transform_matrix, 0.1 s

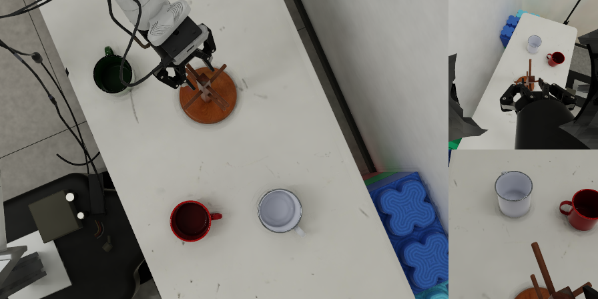R 513 168 320, 34 -43 -84, -79 -62 0, 52. Camera 545 -37 1493, 0 4 -100, 100 -10 0
matrix: 0.517 -0.787 0.337 0.513 -0.660 -0.617 -0.429 0.168 0.545 -0.001 -0.838 0.320; gripper: 0.052

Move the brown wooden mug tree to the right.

matrix: 0.518 -0.787 0.336 0.516 -0.659 -0.617 -0.429 0.165 0.545 0.001 -0.838 0.311
